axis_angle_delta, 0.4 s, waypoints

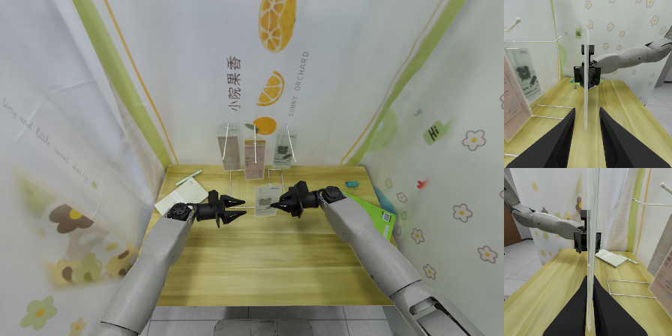R 502 -20 175, -11 99 0, 99 11 1, 7. L 486 89 178, 11 -99 0, -99 -11 -1, 37. Base. Head 0 53. Camera 161 60 828, 61 -1 -79, -1 -100 0

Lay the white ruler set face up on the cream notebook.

right position: 0.0 0.1 0.0; gripper: 0.0
left position: 0.6 -5.2 -0.2; rotation: 0.89 -0.28 -0.36 0.2; gripper: 3.7
base: 0.0 0.0 0.0
